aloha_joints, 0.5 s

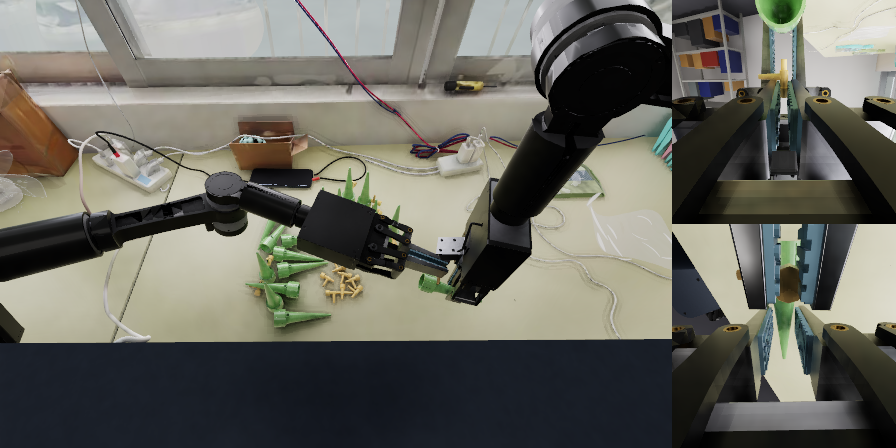R joints 21 53 -111 110 100 3, 290 -194 97, 0 -7 -100, 95 -31 2, 18. L joints 23 62 -89 21 -46 99, 305 -149 149, -33 -93 -14, 94 -33 3, 5. Torso joints 54. Base. Head 0 56. Camera 109 2 543, 57 0 -82, -1 -100 0
[0.393, 1.083, -1.550, 0.367, -0.801, 1.720, 0.06, 0.372, 0.932, -1.930, 1.914, 1.740, 0.054, 0.22, 0.054, 0.000, 0.000, 0.000, 0.000, 0.969]

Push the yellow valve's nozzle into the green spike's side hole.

[0.409, 1.108, -1.534, 0.378, -0.790, 1.725, 0.03, 0.372, 0.932, -1.930, 1.914, 1.740, 0.054, 0.06, 0.054, 0.000, 0.000, 0.000, 0.000, 0.968]
